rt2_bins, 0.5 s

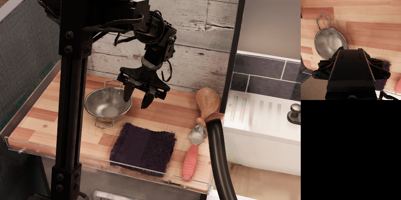R 331 23 55, -2 30 -95, 4 -95 -30, 26. Camera -211 -176 560, 71 23 -66, 30 -95 0

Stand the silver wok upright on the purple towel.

0 127 128 126 128 128 128 130
